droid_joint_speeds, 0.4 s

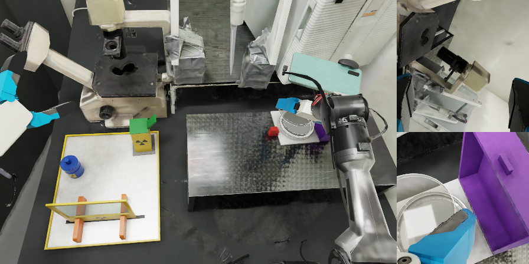R joints -6 78 -83 -10 58 158, 405 -370 223, 56 -24 -79, -46 -88 -6, 96. L joints 33 70 -72 -67 52 86, 451 258 371, 91 -37 -19, 35 44 83, 125. Camera -3 10 856, 50 -12 -86, -14 -99 6

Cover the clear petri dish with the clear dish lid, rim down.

[-0.01, 0.08, -0.09, 0.03, 0.08, -0.03, 0.37, 0.00, 0.00, 0.01, -0.01, 0.00, 0.01, 0.15]
